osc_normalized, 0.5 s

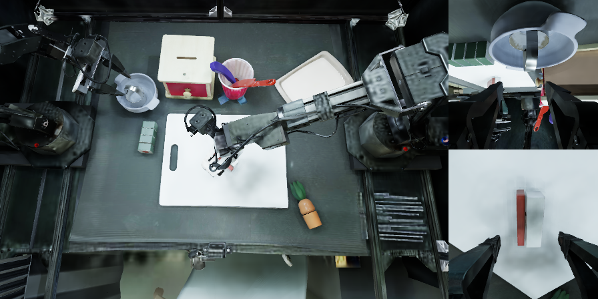R -70 -23 71, 5 6 -100, 75 -67 0, 61. L 122 263 105, -18 -75 -64, 97 -23 0, 47. Camera -240 -10 775, 26 -1 -97, 1 -100 1

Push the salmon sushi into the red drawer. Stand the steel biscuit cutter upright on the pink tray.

[0.002, 0.001, 0.001, 0.006, 0.000, -0.001, -1.00, 0.004, -0.003, -0.004, 0.003, 0.001, -0.002, -0.52]
